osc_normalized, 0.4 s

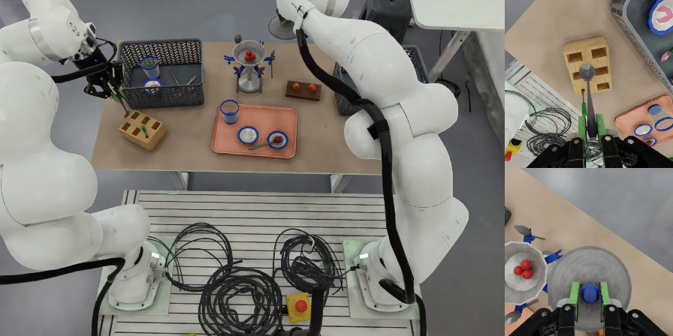R 733 -86 251, 36 24 -90, 55 -83 0, 20. L 421 431 223, -11 -23 -97, 84 -54 3, 12. Camera -226 25 1047, 45 0 -89, 1 -100 1

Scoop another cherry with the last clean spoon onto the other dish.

[0.000, 0.000, 0.000, 0.000, 0.000, 0.000, 0.99, 0.269, -0.595, 0.158, 0.061, -0.191, -0.669, 1.00]
